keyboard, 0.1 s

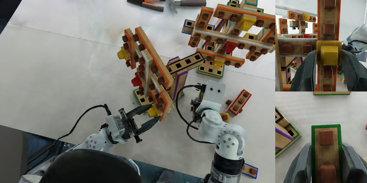R 208 609 215, 19 74 64, 96 0 -29, 32. L 41 498 147, 85 -35 40, 43 0 -90, 31. Camera 687, 0 92 38, 100 0 0

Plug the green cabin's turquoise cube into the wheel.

R> d6 r10 w3 i3 e3 x32 L> x31
